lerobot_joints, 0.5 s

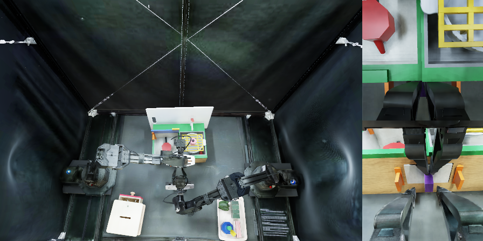R joints 20 47 -9 -68 95 133, 37 9 74, 97 5 -25, 5 -100 0, 29. L joints 4 27 -6 18 69 -96, 83 4 80, 29 1 -96, 3 -100 0, 0. Camera -219 17 1239, 44 -1 -90, 1 -100 2
{"right_j1.pos": 19.5, "right_j2.pos": 46.9, "right_j3.pos": -9.0, "right_j4.pos": -68.3, "right_j5.pos": 94.8, "right_j6.pos": 133.0, "right_grip.pos": 44, "left_j1.pos": 3.6, "left_j2.pos": 26.8, "left_j3.pos": -6.2, "left_j4.pos": 18.5, "left_j5.pos": 69.1, "left_j6.pos": -96.3, "left_grip.pos": 0}

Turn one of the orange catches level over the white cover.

{"right_j1.pos": 17.7, "right_j2.pos": 57.2, "right_j3.pos": -26.1, "right_j4.pos": -72.1, "right_j5.pos": 97.4, "right_j6.pos": 124.7, "right_grip.pos": 46, "left_j1.pos": 3.6, "left_j2.pos": 26.8, "left_j3.pos": -6.2, "left_j4.pos": 18.5, "left_j5.pos": 69.1, "left_j6.pos": -96.3, "left_grip.pos": 1}
